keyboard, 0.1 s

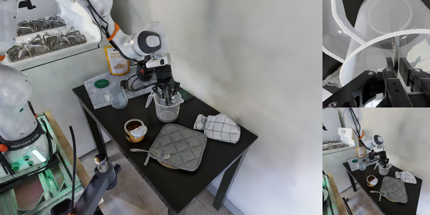R 31 594 708, 17 86 -47, 94 0 35, 11. Camera 691, 0 66 75, 100 1 0

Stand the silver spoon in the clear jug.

> x11
